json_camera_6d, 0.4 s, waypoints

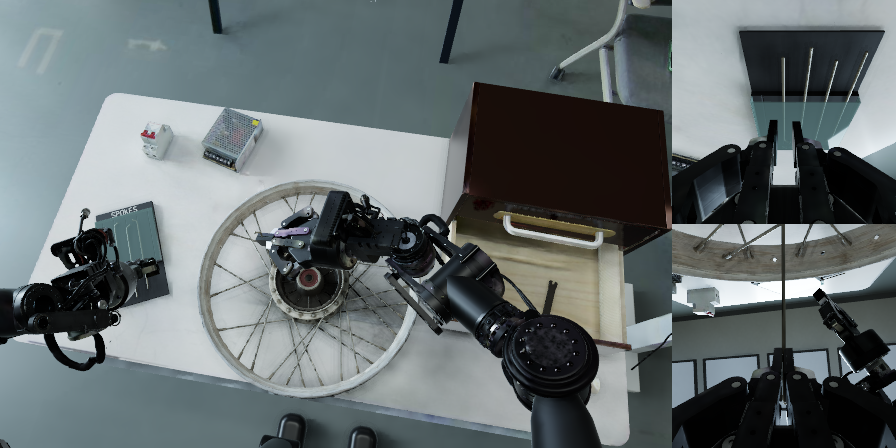R -120 27 800, -85 -4 52, -30 85 -43, 2. L -389 81 910, -14 -14 98, -96 27 -10, 16. Camera 950, 0 -37 -93
{"right": {"position": [-0.120, 0.027, 0.800], "rotation": [0.431, 0.519, 0.739, -0.298, 0.854, -0.426], "gripper": 0.002}, "left": {"position": [-0.389, 0.081, 0.910], "rotation": [0.252, 0.953, 0.171, -0.957, 0.271, -0.101], "gripper": 0.016}}

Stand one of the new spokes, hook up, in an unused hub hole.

{"right": {"position": [-0.116, 0.037, 0.806], "rotation": [0.413, 0.492, 0.766, -0.298, 0.868, -0.397], "gripper": 0.000}, "left": {"position": [-0.389, 0.081, 0.910], "rotation": [0.251, 0.953, 0.171, -0.957, 0.271, -0.100], "gripper": 0.016}}
